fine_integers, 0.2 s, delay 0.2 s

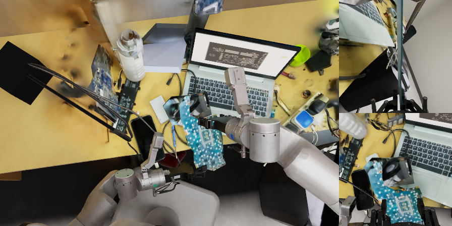R 396 -42 196, 28 37 -89, 43 -87 -23, 57. L 268 -67 38, 49 -85 -17, -36 -38 85, 5. Camera 189 24 1000, 23 7 -97, 30 -96 0
39552,-4246,19630,-27243,-5608,-5121,5722,26774,-6735,3759,18038,-29,7622,494

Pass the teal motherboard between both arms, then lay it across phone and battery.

41035,-3657,18619,-27611,-5115,-5550,5799,25775,-4385,4514,17649,1159,6491,0
